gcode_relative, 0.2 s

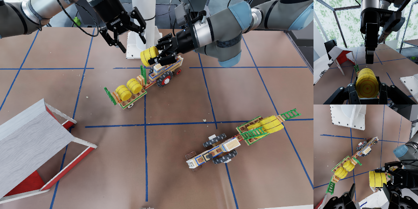R 407 -35 353, 18 46 -87, 1 88 47, 84. L 423 22 323, 1 -87 -49, -99 6 -13, 61. Camera 803 5 700, -42 7 -90, 6 100 5

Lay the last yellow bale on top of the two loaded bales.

T1 G91 G1 X-0.2 Y0.0 Z0.4 A0.0 B0.0 C0.0 S84.4
T2 G91 G1 X-0.7 Y-2.5 Z-2.6 A0.1 B-0.1 C-0.2 S51.0
